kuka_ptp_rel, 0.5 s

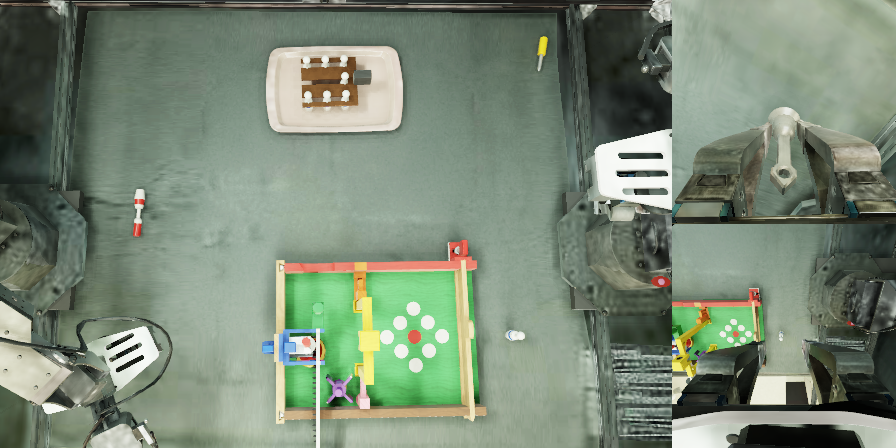R joints -2 -32 9 1 112 89, 0 -297 338, -1 0 -100, 0 -100 0, 35. L joints -42 -10 46 1 53 21, -162 277 68, 0 -1 -100, -45 89 -1, 20. Camera -116 -4 858, 18 -2 -98, 0 -100 2

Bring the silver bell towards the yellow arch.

R: GRIP(35.9)
L: PTP_REL {A1 8.77, A2 -0.19, A3 4.32, A4 0.03, A5 -4.15, A6 6.45}
L: GRIP(0.0)
